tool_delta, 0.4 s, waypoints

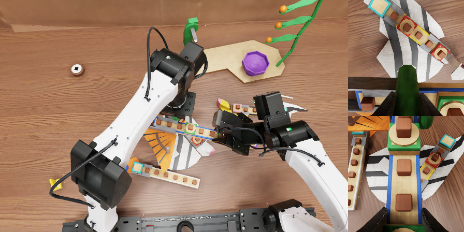R 124 726 205, -68 71 16, 23 0 97, 31. L 2 694 263, 3 100 -2, 97 -3 -23, 22. Camera 888, 0 94 34, 100 0 0

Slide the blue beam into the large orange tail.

R517500515500501500469 L500503500499500500478
